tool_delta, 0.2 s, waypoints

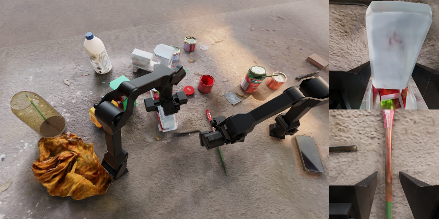R 240 770 304, -3 95 30, 99 -1 12, 40. L 3 710 430, 1 100 0, -97 1 -25, 61. Camera 784, 0 86 52, 100 0 0

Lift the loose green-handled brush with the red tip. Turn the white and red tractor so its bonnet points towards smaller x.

R500501500500500500460 L500500500500500500525
